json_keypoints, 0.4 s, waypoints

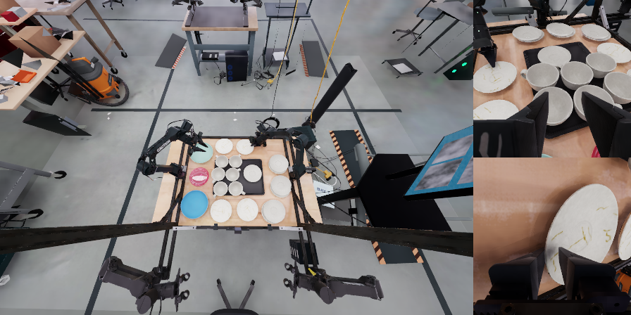R 278 -134 20, -8 57 -82, -9 81 58, 16. L 130 224 241, -27 -84 -47, -95 30 2, 32. Camera -301 4 1055, 41 0 -91, 0 -100 0
{"right": {"points": [287.9, -202.4, 118.0, 279.4, -148.7, 9.5, 276.1, -119.3, 30.4]}, "left": {"points": [162.4, 324.9, 296.9, 105.2, 231.8, 241.1, 154.4, 216.4, 240.2]}}

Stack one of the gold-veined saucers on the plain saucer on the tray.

{"right": {"points": [289.0, -205.8, 121.4, 279.8, -144.8, 18.0, 278.1, -128.6, 29.6]}, "left": {"points": [162.4, 325.0, 296.7, 104.9, 231.9, 240.9, 154.5, 216.4, 240.0]}}
